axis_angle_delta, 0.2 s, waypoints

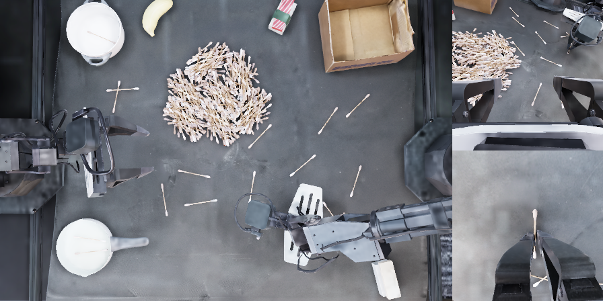R -115 -140 12, 1 -1 -100, 97 -23 1, 1. L 25 163 145, 6 -89 -45, -96 -17 22, 64. Camera -9 7 858, 5 1 -100, 0 -100 -1

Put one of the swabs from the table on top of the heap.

right position: -0.1 -0.1 0.2; gripper: 0.0
left position: 0.0 0.0 0.0; gripper: 6.0
